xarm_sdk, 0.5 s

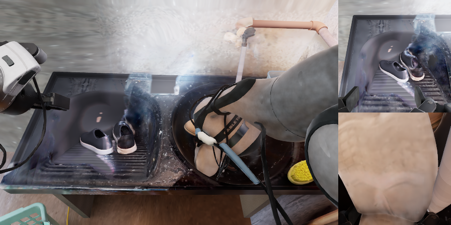R 405 -167 -52, 13 25 -96, -14 -95 -27, 89. L 348 301 271, 49 -1 -87, -3 -100 0, 89. Camera -2 7 707, 61 -2 -79, -1 -100 2
right.set_servo_cartesian([405.2, -166.8, -51.6, -164.2, -5.2, -9.8])
right.set_gripper_position(850)
left.set_servo_cartesian([348.1, 301.1, 271.2, -179.7, -29.4, -1.8])
left.set_gripper_position(844)

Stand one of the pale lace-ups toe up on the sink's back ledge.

right.set_servo_cartesian([404.6, -167.1, -51.3, -164.2, -5.2, -9.7])
right.set_gripper_position(420)
